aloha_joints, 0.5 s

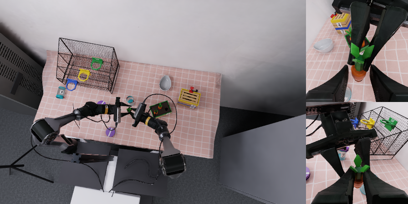R joints 19 79 -24 -65 -47 20, 240 -47 185, 39 85 -35, 91 -31 27, 14. L joints -36 92 -42 76 -35 -36, 249 -35 158, 25 -82 -51, -95 -11 -28, 35. Camera -6 -209 1212, 29 4 -96, 14 -99 1
[-0.629, 1.598, -0.739, 1.332, -0.616, -0.632, 0.35, 0.324, 1.371, -0.422, -1.140, -0.828, 0.341, 0.14]

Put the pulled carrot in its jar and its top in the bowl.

[-0.631, 1.602, -0.743, 1.328, -0.615, -0.626, 0.00, 0.324, 1.371, -0.422, -1.140, -0.828, 0.341, 0.00]
